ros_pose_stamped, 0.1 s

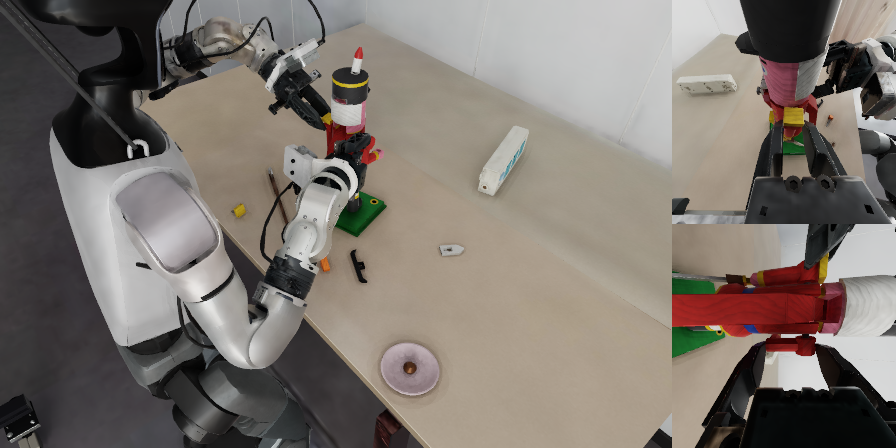R 335 -22 157, 84 52 -18, 18 5 98, 55. L 321 63 177, 31 -81 -50, -94 -33 -4, 20. Camera -66 -547 624, 40 61 -69, 83 -56 0
right_pose: {position: {x: 0.3351, y: -0.0223, z: 0.1566}, orientation: {x: 0.388, y: 0.661, z: 0.569, w: 0.297}}
right_gripper: {position: 0.0550}
left_pose: {position: {x: 0.3206, y: 0.0632, z: 0.1766}, orientation: {x: 0.702, y: -0.507, z: 0.417, w: 0.275}}
left_gripper: {position: 0.0196}

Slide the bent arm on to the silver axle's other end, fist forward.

right_pose: {position: {x: 0.3333, y: -0.0188, z: 0.1566}, orientation: {x: 0.383, y: 0.664, z: 0.571, w: 0.294}}
right_gripper: {position: 0.0427}
left_gripper: {position: 0.0087}
